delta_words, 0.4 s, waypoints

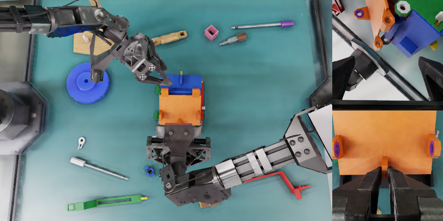R 1 745 124, 2 65 76, 100 0 -3, 6. L -34 669 244, 66 64 -40, -17 64 75, 70. Camera 792, -4 97 22, 100 5 0

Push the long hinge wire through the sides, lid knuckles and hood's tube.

R right 1 down 3 tipaway 0 close 6 L tipaway 0 open 1
